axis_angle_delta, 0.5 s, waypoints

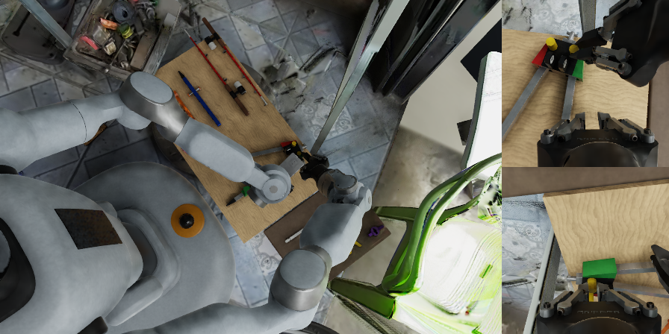R 583 -24 198, 8 67 -74, -99 11 0, 12. L 494 -59 179, 26 6 -97, 14 -99 -2, 19. Camera 279 -181 1424, 13 17 -98, 81 -58 0

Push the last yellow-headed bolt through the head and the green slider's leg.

right position: 0.0 -0.2 -0.2; rotation: -0.74 0.08 -0.67 0.5; gripper: 0.0
left position: 1.0 -1.4 0.1; rotation: -0.74 0.02 0.67 6.6
